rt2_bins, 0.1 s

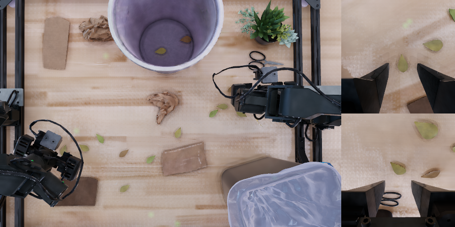R 76 -288 33, 34 3 -94, -5 100 1, 43. L -110 300 33, 12 -6 -99, -42 -91 0, 43. Camera -12 -25 856, 2 -1 -100, -1 -100 1

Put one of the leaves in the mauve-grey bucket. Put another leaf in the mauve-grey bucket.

0 128 128 126 128 128 128 114 128 128 126 128 128 128 114
